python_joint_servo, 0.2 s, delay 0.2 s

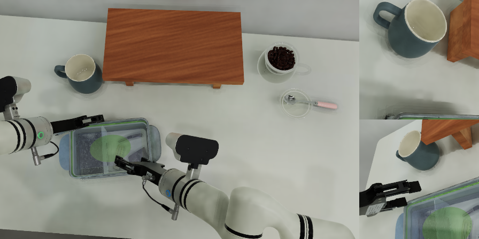R joints 28 113 -151 -99 4 45 94, 278 91 118, 40 61 -69, 6 -77 -64, 62. L joints -53 -60 1 -93 -4 3 38, 370 199 122, 37 -39 -84, 11 -88 45, 62. Camera 149 2 851, 30 -2 -95, -1 -100 2
right.servo_j([0.497, 1.969, -2.639, -1.735, 0.073, 0.778, 1.640])
right.gripper.move(0.062)
left.servo_j([-0.917, -1.043, 0.010, -1.616, -0.063, 0.052, 0.660])
left.gripper.move(0.062)

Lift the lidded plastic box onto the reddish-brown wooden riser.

right.servo_j([0.360, 1.957, -2.622, -1.683, -0.111, 0.614, 1.673])
left.servo_j([-0.145, -1.137, -0.581, -1.665, 0.288, -0.001, 0.891])
